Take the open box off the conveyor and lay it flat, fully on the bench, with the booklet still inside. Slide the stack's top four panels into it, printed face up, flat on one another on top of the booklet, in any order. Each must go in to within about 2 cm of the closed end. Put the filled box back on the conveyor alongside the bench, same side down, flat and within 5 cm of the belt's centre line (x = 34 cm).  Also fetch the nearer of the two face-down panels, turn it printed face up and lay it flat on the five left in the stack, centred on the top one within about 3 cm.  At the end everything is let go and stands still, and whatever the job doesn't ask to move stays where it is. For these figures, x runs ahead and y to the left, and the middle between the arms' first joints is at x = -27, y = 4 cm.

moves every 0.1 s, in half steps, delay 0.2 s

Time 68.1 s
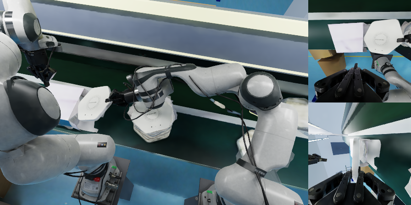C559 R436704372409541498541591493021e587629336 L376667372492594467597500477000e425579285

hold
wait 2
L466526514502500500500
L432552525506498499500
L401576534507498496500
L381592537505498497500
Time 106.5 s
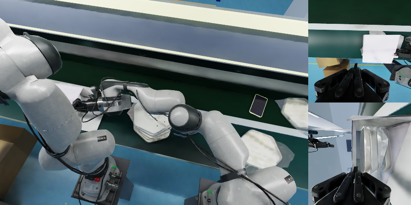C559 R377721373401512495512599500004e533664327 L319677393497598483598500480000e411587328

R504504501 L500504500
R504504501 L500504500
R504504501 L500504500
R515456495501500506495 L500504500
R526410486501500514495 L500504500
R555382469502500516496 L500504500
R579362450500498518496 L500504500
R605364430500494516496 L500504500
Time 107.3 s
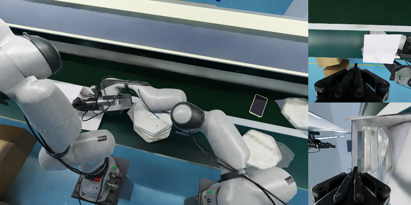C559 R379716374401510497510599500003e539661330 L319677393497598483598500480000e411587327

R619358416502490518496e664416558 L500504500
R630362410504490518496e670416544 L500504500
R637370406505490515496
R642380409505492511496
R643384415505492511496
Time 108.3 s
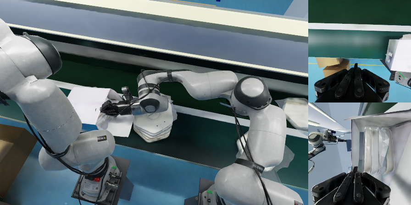C559 R431699356401514495514599497003e592641338 L319677393497598482598500480000e411587327

R638382467505498521496
R635382470505498521496
R633382473505498523496e628406384
R632384475503496524496e617406370
R633386479504496526496
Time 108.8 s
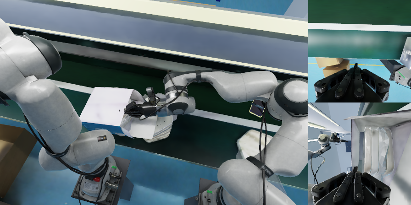C559 R462695353401516498516599497003e618629325 L319677393497598482598500480000e411587327

R631392481505496523496
R631396483505496523496
R630398486506494525496
R628400488506494525496
R631406491506494525496e532442348
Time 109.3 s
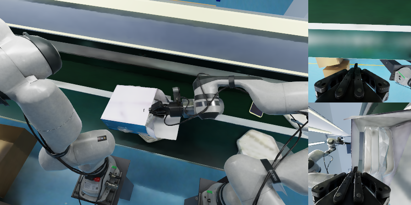C559 R492691352401514501514599496003e636616301 L319677393497598482598500480000e411587327

R632410495508496525496e521450356
R634418497507496523496
R637422498507496523496
R639430500509498523496
R642434501510498525496
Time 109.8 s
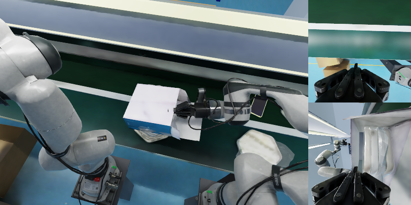C559 R521689351401511503511599495003e641607276 L319677393497598483598500480000e411587327

R644438503510498526496
R647440508508500527496
R651444514510500526496
R653450517510500525496
R654456521511500524496e525530484
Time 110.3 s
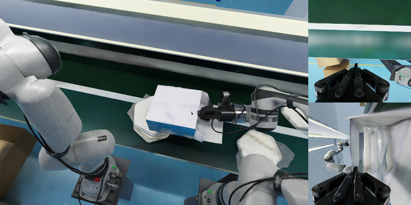C559 R549691349400507505507600495003e641605261 L319677393497598483598500480000e411587327

R655462525511498524496e532540495
R655470535511498522496
R652478546511496522496
R637488574513494522496
R620484596514494528496
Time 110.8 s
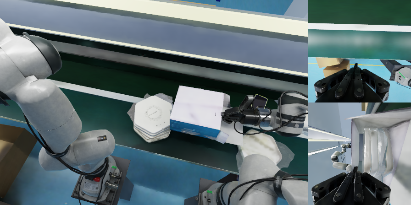C559 R579696349401506509505600494003e645610259 L319677393497598483598500480000e411587327

R582478629516490533496
R552476650516488535496
R520478666516486533496e550646632
R499478672516484533496e530642645
R483478672513484530496
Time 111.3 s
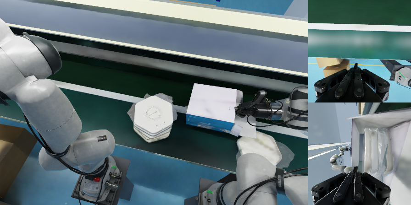C559 R597706368401507509507600494003e652623272 L319677393497598483598500480000e411587327

R473478672512484528496
R471476654512486528496
R471478636512488528496
R478476603510490526496
R485476579510492526496
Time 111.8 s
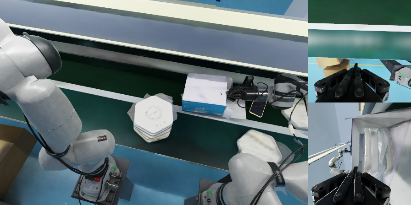C559 R592714396400508503508600496003e652640295 L319677393497598483598500480000e411587327

R492470555510492526496
R495470542510494525496
R495468532509496523496
R492468528509496521496
R491464523508496519496
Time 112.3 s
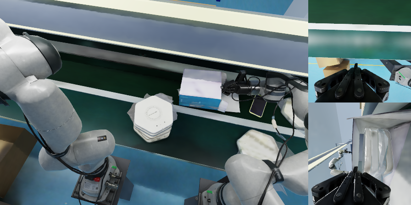C559 R591718406400505500505600496003e649651305 L319677393497598483598500480000e411587327

R490462519506496519496
R489460517506496517496
R489458515506496517496
R488458513506496517496
R488458513506496517496
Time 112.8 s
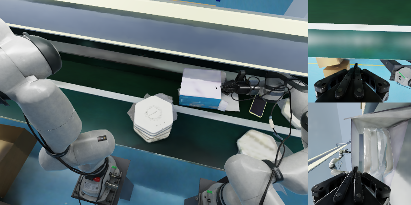C559 R591719407400504500504600497003e648653306 L319677393497598483598500480000e411587327

R488458511506496517496
R489458507506496517496
R493460506505498515496
R499468504505500511496
R502480502504502507496
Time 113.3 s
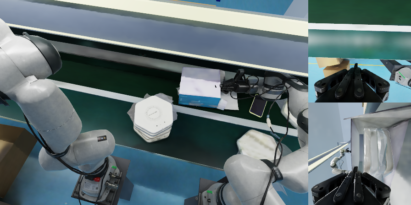C559 R589716408400500498500600498003e647655308 L319677393497598483598500480000e411587327

R502490500
R501496496
R499500494
R499500494
R497500495
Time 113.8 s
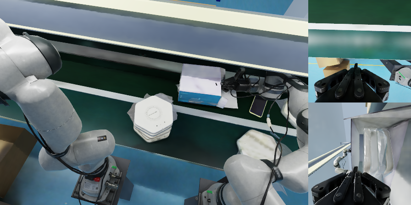C559 R590714409400497498497600499003e647656308 L319677393497598483598500480000e411587327

R497500495
R495500495
R497500497
hold
hold
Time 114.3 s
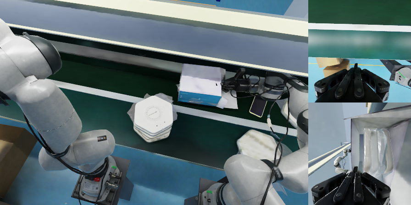C559 R589714408400496498496600500003e647656307 L319677393497598483598500480000e411587327

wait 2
R499518504499508496496
R497534507499514494496
R497542507499514494496
R498542502499510494496
R500542500499506494496
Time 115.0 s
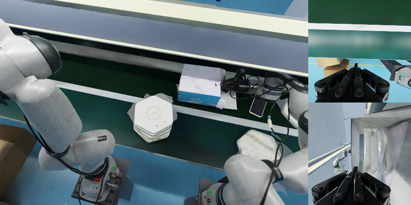C559 R589717409400497503497600500003e648656306 L319677393497598483598500480000e411587327

R500544500499502494496
R498536502499502496524
R498528502499500496524
R499524504499500496523
R500526502499498494512
